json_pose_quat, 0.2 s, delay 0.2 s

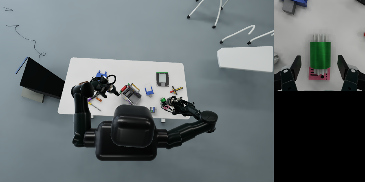R 321 -309 69, 29 17 -94, 52 -86 0, 68. L 370 123 90, -5 -30 -95, 66 71 -26, 17. Camera 10 -45 1283, 31 0 -95, 2 -100 1
{"right": {"position": [0.321, -0.309, 0.069], "rotation": [0.046, -0.949, -0.264, -0.163], "gripper": 0.068}, "left": {"position": [0.370, 0.123, 0.090], "rotation": [0.031, 0.350, 0.924, -0.151], "gripper": 0.017}}

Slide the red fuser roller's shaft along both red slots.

{"right": {"position": [0.321, -0.310, 0.069]}, "left": {"position": [0.356, 0.109, 0.091], "rotation": [0.030, 0.352, 0.923, -0.151], "gripper": 0.000}}
